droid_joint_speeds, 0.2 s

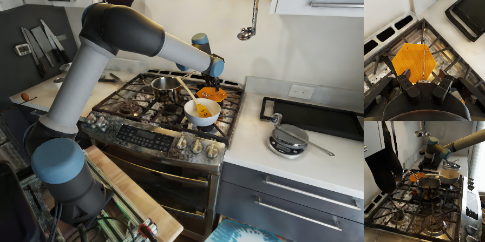R joints -203 -47 76 -138 -95 16, 783 -218 126, 26 -22 -94, -65 -76 0, 82. Camera -207 -451 635, 74 32 -60, 38 -92 -2

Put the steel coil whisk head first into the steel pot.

[-0.02, 0.18, -0.31, 0.35, 0.04, 0.04, 0.26]
